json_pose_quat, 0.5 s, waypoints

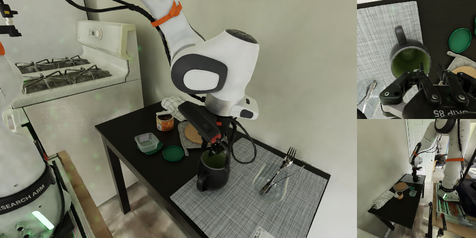R 451 -180 122, 5 16 -99, 18 97 17, 34. Camera 88 -437 497, 57 63 -52, 75 -67 1
{"arm": {"position": [0.451, -0.180, 0.122], "rotation": [0.019, 0.090, 0.992, 0.084], "gripper": 0.034}}

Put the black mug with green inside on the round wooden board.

{"arm": {"position": [0.449, -0.173, 0.098], "rotation": [0.007, 0.091, 0.992, 0.087], "gripper": 0.000}}
